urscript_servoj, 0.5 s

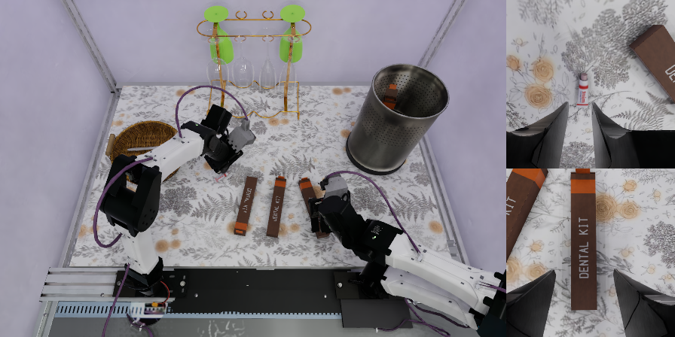R joints 51 42 21 -23 28 25, 189 -176 81, 77 19 -61, 25 -97 1, 61. L joints -26 105 76 -39 11 28, 350 120 59, 26 -31 -91, -83 -56 -4, 24. Camera -171 14 943, 50 1 -86, 1 -100 -1
servoj([0.8978, 0.7392, 0.3722, -0.4044, 0.4966, 0.4279]) # right
rq_move(83) # right
servoj([-0.4585, 1.8351, 1.3270, -0.6769, 0.1876, 0.4912]) # left
rq_move(187) # left

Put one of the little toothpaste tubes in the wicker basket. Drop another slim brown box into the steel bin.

servoj([0.9044, 0.5229, 0.0300, -0.0083, 0.5140, 0.4275]) # right
rq_move(81) # right
servoj([-0.4595, 1.9780, 1.3633, -0.6851, 0.2011, 0.5255]) # left
rq_move(184) # left
